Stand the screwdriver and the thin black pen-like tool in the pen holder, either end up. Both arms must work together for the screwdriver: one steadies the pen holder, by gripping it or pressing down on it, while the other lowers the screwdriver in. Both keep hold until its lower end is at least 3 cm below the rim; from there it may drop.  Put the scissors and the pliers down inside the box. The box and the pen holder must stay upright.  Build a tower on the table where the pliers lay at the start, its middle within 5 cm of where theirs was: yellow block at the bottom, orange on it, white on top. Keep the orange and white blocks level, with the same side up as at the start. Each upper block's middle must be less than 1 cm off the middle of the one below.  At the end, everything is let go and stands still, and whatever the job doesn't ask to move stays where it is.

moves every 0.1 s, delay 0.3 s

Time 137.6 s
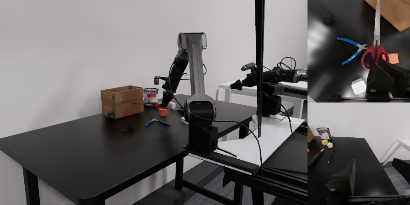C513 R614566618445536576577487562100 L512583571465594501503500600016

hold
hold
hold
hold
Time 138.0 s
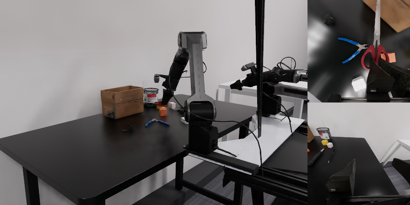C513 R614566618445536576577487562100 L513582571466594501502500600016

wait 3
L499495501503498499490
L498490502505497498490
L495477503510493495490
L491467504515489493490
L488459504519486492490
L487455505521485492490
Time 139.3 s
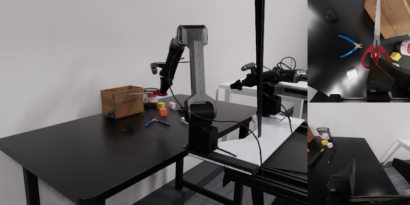C513 R614566618445536576577487562100 L510564572475595518485478596016

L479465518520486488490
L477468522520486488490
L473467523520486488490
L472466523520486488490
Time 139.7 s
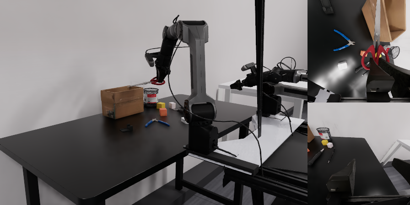C513 R614566618445536576577487562100 L507552574481593532469464588016

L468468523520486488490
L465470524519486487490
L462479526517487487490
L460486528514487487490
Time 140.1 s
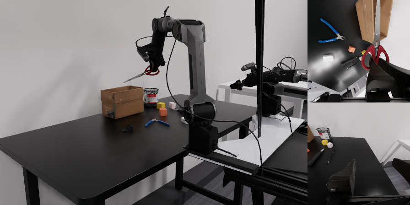C513 R614566618445536576577487562100 L499540580487587548451452573016

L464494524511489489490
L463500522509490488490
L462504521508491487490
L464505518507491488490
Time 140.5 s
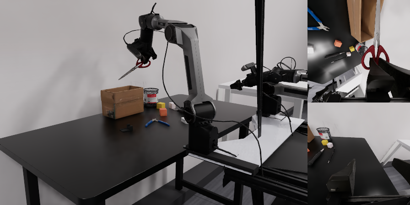C513 R614566618445536576577487562100 L486532589491578563434449554016

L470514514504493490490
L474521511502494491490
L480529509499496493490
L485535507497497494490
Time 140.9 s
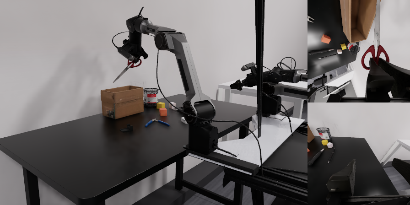C513 R614566618445536576577487562100 L476533595494574567424453545016

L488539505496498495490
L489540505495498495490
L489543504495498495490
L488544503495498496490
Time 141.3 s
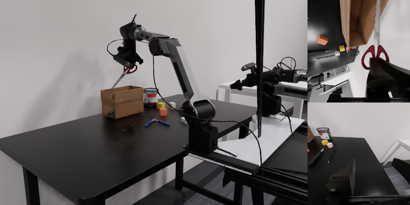C513 R614566618445536576577487562100 L472542597497576565420459544016

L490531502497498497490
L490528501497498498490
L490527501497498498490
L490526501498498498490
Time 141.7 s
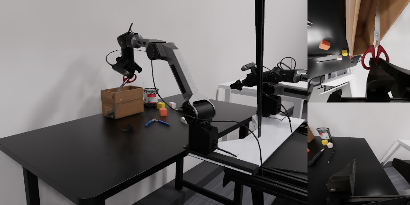C513 R614566618445536576577487562100 L471554598501580560418466546016

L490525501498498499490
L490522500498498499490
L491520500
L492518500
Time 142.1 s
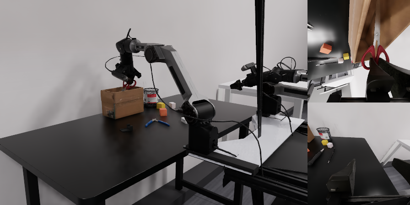C513 R614566618445536576577487562100 L470561598503582557417470547016

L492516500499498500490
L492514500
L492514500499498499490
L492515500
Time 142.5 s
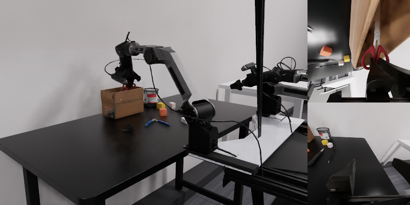C513 R614566618445536576577487562100 L470565598504583555417472548016

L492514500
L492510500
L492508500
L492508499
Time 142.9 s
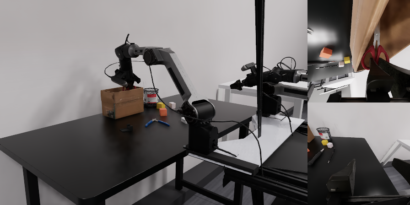C513 R614566618445536576577487562100 L470568598505584554416474548016

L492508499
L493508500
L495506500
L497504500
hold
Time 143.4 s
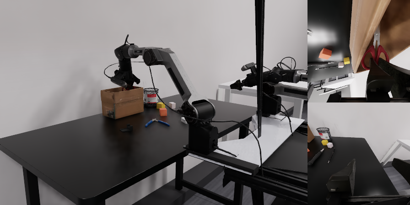C513 R614566618445536576577487562100 L468569598504584554416473547016

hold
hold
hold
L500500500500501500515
